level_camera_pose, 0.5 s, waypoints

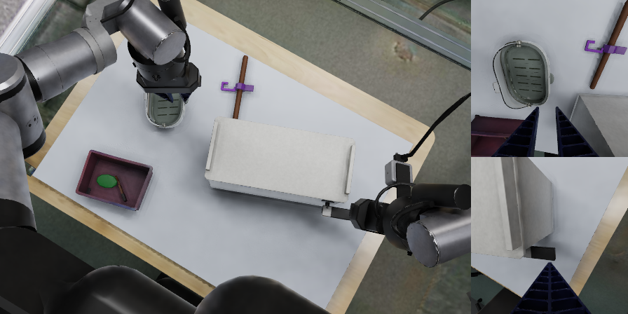R 238 987 81, -26 94 22, 94 30 -17, 0. L -121 1016 331, 8 99 -7, 100 -8 -2, 26. Camera 1125, 0 98 20, 100 0 0
R560747270474594522594530483000 L470754333508599493600492498026

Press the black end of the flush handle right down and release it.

R558751271473594522594531483000 L471761333508599494600492497026
